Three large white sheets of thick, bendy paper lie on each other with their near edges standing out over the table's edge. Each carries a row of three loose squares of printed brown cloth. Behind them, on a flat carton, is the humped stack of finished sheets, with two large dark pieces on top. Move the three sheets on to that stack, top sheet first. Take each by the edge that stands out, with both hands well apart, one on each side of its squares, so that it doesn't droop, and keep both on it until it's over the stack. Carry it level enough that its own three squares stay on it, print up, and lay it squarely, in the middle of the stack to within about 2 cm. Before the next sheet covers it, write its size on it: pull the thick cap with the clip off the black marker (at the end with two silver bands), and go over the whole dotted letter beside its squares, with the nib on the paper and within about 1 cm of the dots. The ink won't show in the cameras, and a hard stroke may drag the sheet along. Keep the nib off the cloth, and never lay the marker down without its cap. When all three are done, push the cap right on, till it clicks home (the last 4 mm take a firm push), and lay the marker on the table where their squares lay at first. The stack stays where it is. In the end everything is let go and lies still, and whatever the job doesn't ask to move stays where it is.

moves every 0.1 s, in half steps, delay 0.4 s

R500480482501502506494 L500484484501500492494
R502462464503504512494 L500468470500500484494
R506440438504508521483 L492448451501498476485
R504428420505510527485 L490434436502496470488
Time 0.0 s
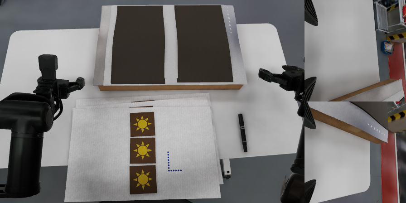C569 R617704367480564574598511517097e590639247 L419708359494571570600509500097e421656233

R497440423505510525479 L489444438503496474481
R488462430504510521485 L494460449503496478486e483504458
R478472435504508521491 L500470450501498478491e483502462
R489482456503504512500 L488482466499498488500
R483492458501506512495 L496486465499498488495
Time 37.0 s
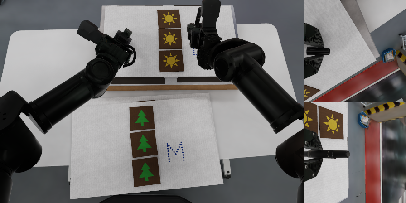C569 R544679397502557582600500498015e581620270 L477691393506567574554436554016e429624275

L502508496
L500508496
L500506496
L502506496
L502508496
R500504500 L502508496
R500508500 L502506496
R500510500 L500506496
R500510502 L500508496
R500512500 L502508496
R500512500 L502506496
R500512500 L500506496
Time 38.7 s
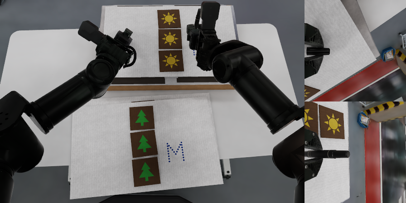C569 R544681398502556583600500498015e579621270 L477692394506567574554435554016e430625275

L503508494
L502508496
R502504496 L502506496
R503506494498498498490 L500506496
R502506482 L500506496
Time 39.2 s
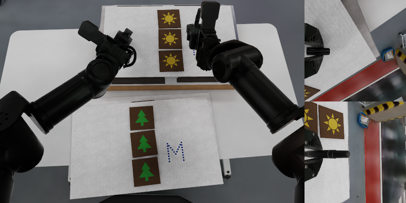C569 R544681398502556583600501498015e579621270 L477692394506567574554435554016e430625275

R504504470 L502506496
R502504466 L502506496
R502506466 L500506496
R502504464 L500506496
R502504464 L502506496
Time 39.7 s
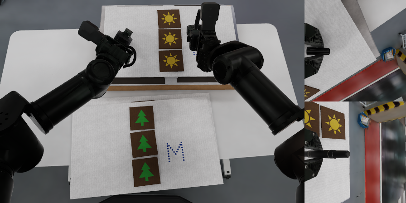C569 R544681396501556583600500498015e581621269 L477692394506567574554435554016e430625275

R502504464 L502506496
R502504466 L500506496
R502506466 L500506496
R502504464 L502506496
R511504477 L502506496
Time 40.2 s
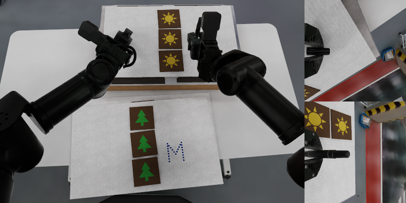C569 R544681388501557582600499499015e587623265 L477692394506567574554435554016e430625275

R521504491 L500506496
R529504497 L500506496
R532504498 L502506496
R532504498 L502506496
R532504498 L500506496
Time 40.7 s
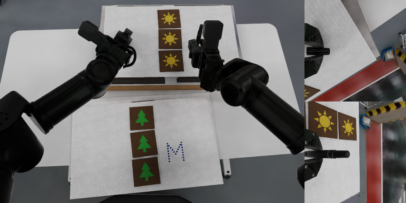C569 R545681381501557582600500499015e593624260 L477692394506567574554435554016e430625275

R532504498 L500506496
R531504498 L500506496
R526504499e505506491 L502506496
R518504498e503506492 L502506496
R510480499500502502490 L500488496
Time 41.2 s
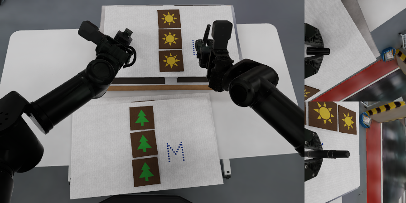C569 R551681381501556583600500499015e596623258 L477692394506567574554435553016e430625275

R506454499500500504490 L500470496
R501428494512500514490 L511446489491496489490
R497416488523502523490 L522424485483492478490
R489452458519500523490 L538436472483492474490
R483476442518498520490 L545460461487494476490
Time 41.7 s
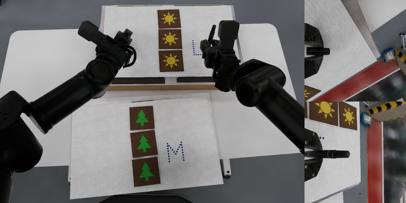C569 R555680380501558582600501499015e599623255 L477691393506568573555436554016e429624275

R482488445514498518490 L546486457488496482490
R484492446512500516490 L544492455488496482490
R481482445514500518490e517520446 L548492451486494480490
R481486445514500518490e513520447 L546492451486494482490
R483488443514500518490 L548490451486494480490
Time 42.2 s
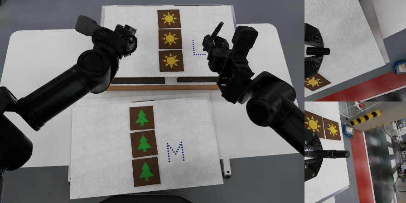C569 R552666373492543590598518500015e607623245 L484682384514576563541438567016e425622275

R481488441514500518490 L553490448484494480490
R482488445514500516490 L548492451486496482490
R481488445514498518490 L550490452486496480490
R481486441514498518490 L549492448484494480490
R481490443512500516490 L548492451486494480490
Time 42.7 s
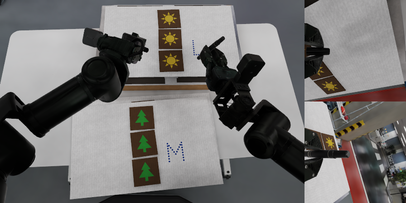C569 R548661360486528595594533504015e611627233 L495681371523582553527442577016e425626273

R479492445512500518490 L548490451486494480490
R478490447514498520490 L548492450484494482490
R478494451512498518490 L548492453486496482490
R488500468507500509490 L529492473493498489490
R486506486503500504490 L521492480495496491490
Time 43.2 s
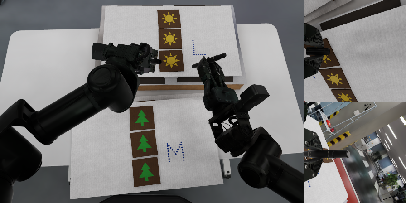C569 R543656347483512598588546509015e612630224 L507681358534584543514450586016e427630270

R486508496 L523492479493496489490
R486512498501500504490 L525494477493498489490
R490508499e485520490 L518494482495498493490
R492508499e487516490 L516492486497498494490
R496504500 L513492490497498494490
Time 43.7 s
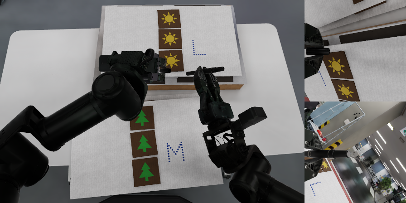C569 R539655338482503598583553514015e609634219 L515681349542583536506458590016e429634268

R494504499502500502490 L511494491497498496490
R494504501 L513492492497498496490e500494504
R496504500 L513492490497498496490e498494504
R496502500 L506492497
L504492500
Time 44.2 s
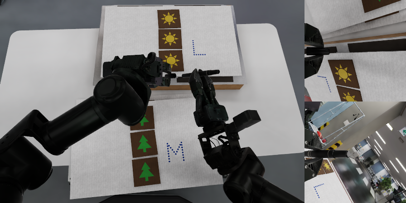C569 R536657338481502598582555515015e606638218 L519681344546583532503462593016e430636267

L502494502
L501494504
L501494504
L501494504
L502494502
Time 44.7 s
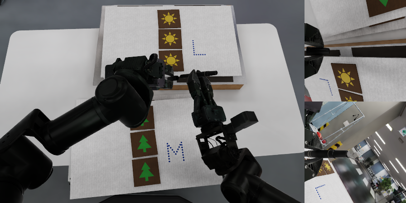C569 R535658338481501598582555515015e605639217 L521681342547583531501464593016e431636267

L502496502
hold
hold
hold
hold
R496504503498498500490
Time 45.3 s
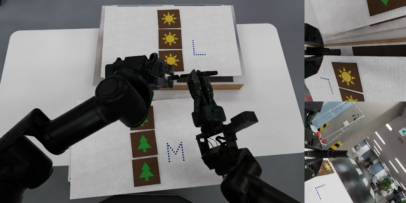C569 R536658338482501598582556515015e605639217 L521680342547582531501464593016e431636267

R489510505494496499490
R487514506494496499490
R487512504
R487514504
R487518504
R487516506
R487516506
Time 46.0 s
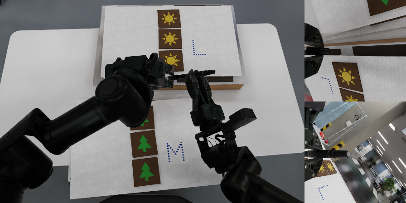C569 R534660339480504598582556515015e605639218 L521680342547582531501464593016e431636267

R487516506
R489516505
R489516505
R487516506
R487520506 L502498496
